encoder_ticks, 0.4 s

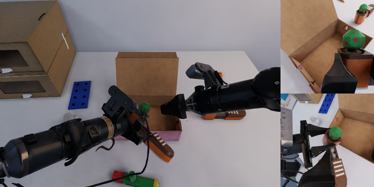R joints 19 73 -56 53 46 -30, 275 -56 212, 31 69 -65, 48 -70 -53, 71. L joints -46 77 -40 34 3 -27, 285 45 151, 60 -54 -59, -71 -69 -9, 44. Camera 10 31 575, 65 1 -76, -1 -100 -1
2268,2879,1412,2647,2572,1711,71,1524,2927,1592,2435,2080,1746,44

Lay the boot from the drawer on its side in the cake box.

2243,2784,1551,2642,2360,1679,66,1500,2974,1439,2307,2328,1705,32
